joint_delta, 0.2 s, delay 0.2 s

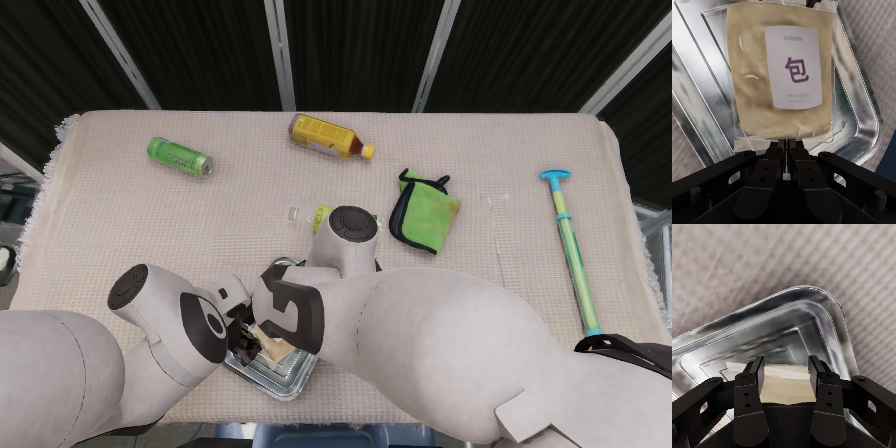R joints 25 19 8 -141 31 154 8, 368 19 27, -18 20 -96, -76 -65 0, 40. L joints 21 6 -37 -164 -57 156 46, 283 131 29, -14 -37 -92, -75 -56 34, 1. Camera 220 -25 861, 36 1 -93, 3 -100 1

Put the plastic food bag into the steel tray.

R489506497510497490488501 L505484503487479490527499
